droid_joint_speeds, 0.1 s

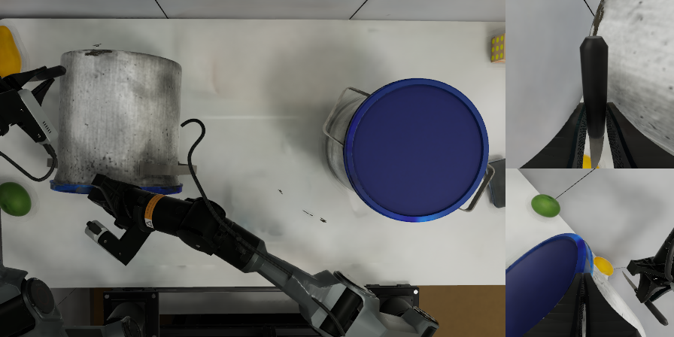R joints 58 134 -131 34 39 -100, 299 290 266, 15 86 -50, 57 34 75, 0. L joints 26 118 -105 -45 65 109, 505 387 239, 58 -43 -69, -81 -42 -41, 17. Camera 407 33 1097, -8 -2 -100, -1 -100 2

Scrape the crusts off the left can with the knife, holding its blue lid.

[0.00, 0.00, 0.00, 0.00, 0.00, 0.00, 1.00, -0.05, 0.05, 0.01, 0.05, 0.05, 0.03, 1.00]
